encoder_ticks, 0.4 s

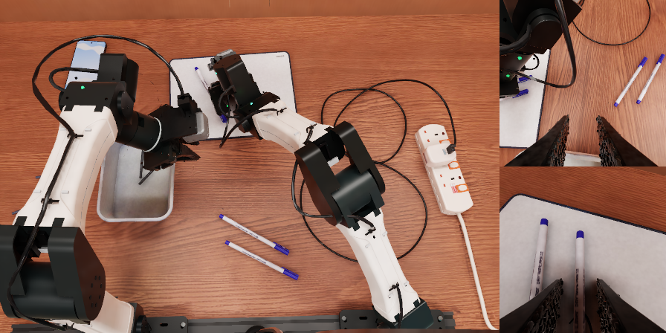R joints 33 144 103 -2 6 6, 551 73 19, 69 29 -66, 40 -92 0, 28. L joints -4 98 80 -67 39 80, 319 121 178, 3 -64 -77, -100 -7 2, 23. Camera 7 24 905, 35 -1 -93, -3 -100 0
2426,3683,3220,2026,2120,2112,28,2004,3158,2956,1288,2494,2961,23

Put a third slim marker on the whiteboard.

2432,3505,3102,2076,2110,2103,28,2004,3158,2956,1288,2494,2961,24
